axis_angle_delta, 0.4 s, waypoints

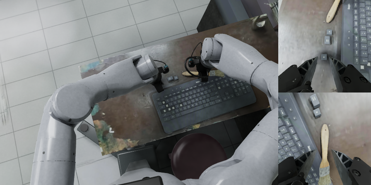R 406 -367 33, 0 0 -100, 97 -24 0, 40. L 410 -174 22, 8 -33 -94, -98 -21 -1, 31. Camera 142 -29 990, 23 -5 -97, -21 -98 0

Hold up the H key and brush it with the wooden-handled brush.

right position: 0.1 0.0 -1.6; rotation: 0.02 -0.17 0.99 0.4; gripper: 4.0
left position: -0.2 0.0 -0.9; rotation: -0.61 0.60 -0.52 0.2; gripper: 3.0
